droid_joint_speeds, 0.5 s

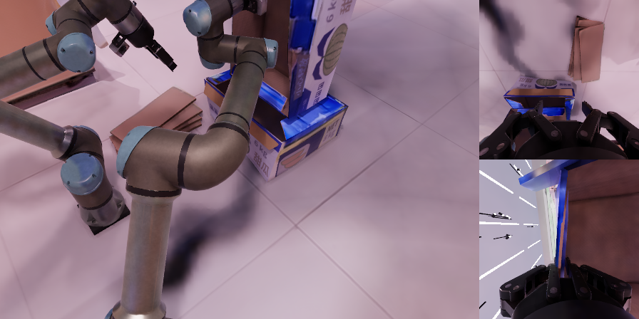R joints 128 -47 43 -184 -121 -89, 704 250 641, 99 13 9, 8 8 -99, 19. L joints 72 -127 113 -103 -82 -15, 373 368 426, 47 1 -88, -2 100 1, 88. Camera -6 -471 1009, 40 50 -76, 78 -62 0

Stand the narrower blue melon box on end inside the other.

[-0.03, 0.20, 0.48, -0.74, 0.01, 0.00, 1.00, 0.00, 0.00, 0.00, 0.00, 0.00, 0.00, 0.00]
